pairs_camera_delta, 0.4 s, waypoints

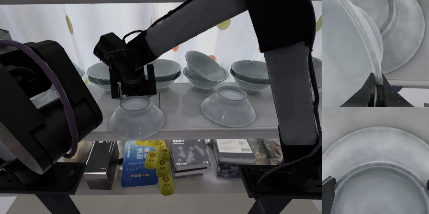R -92 -42 603, -12 8 99, 99 -9 13, 87. L -428 -55 480, -15 -13 98, 97 18 17, 2. Camera 408, -1 -81 -59

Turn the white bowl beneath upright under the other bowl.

R: position x=+5 y=-9 z=-12 rotation rx=-2.2 ry=+1.3 rz=-2.2 | L: position x=+0 y=+0 z=+0 rotation rx=-0.2 ry=-0.2 rz=+0.0 grip=-2
